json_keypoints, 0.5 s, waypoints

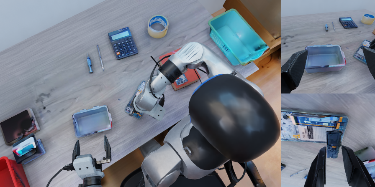R 206 87 63, 21 13 -97, -54 84 0, 22. L 166 274 161, 89 -40 -24, -39 -92 6, 82. Camera 47 167 791, 26 -16 -95, -54 -84 0
{"right": {"points": [181.3, 70.9, 179.6, 217.8, 69.2, 63.4, 195.1, 104.7, 63.4]}, "left": {"points": [59.3, 321.9, 190.5, 145.4, 227.5, 164.3, 185.7, 321.2, 158.4]}}

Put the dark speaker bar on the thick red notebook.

{"right": {"points": [185.5, -100.9, 199.5, 216.2, -112.9, 83.3, 214.8, -86.8, 83.2]}, "left": {"points": [59.3, 321.8, 190.6, 145.4, 227.4, 164.5, 185.7, 321.1, 158.6]}}
